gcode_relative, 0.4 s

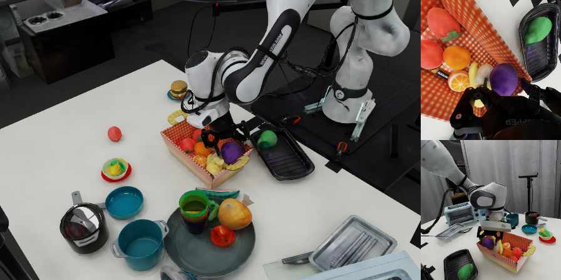R 505 -91 83, -21 24 -95, -68 66 31, 81. Camera 1099 473 878, -49 -55 -67, -75 66 1

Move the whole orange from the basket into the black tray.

G91 G1 X3.1 Y-9.8 Z38.5 A0.3 B0.9 C0.4 S73.0
